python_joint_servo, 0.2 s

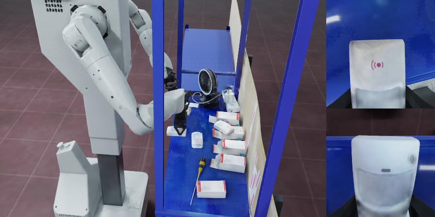R joints -41 -26 88 91 52 18 71, 400 26 85, 0 0 -100, 0 100 0, 60. L joints 22 60 -74 -108 85 27 -39, 381 231 86, 33 -9 -94, -26 -97 0, 60. Torso joints -151. Base. Head 0 64. Camera 482 -1563 1314, -9 82 -56, 99 11 0
right.servo_j([-0.723, -0.460, 1.533, 1.581, 0.900, 0.320, 1.246])
right.gripper.move(0.060)
left.servo_j([0.380, 1.051, -1.284, -1.886, 1.490, 0.463, -0.689])
left.gripper.move(0.060)
torso.move(-0.151)
base.move(0.000, 0.000, 0.000)
head.move(0.000, 1.109)

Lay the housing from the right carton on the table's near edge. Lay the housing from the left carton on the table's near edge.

right.servo_j([-0.722, -0.452, 1.533, 1.525, 0.910, 0.330, 1.215])
right.gripper.move(0.019)
left.servo_j([0.380, 1.036, -1.292, -1.843, 1.464, 0.448, -0.665])
left.gripper.move(0.020)
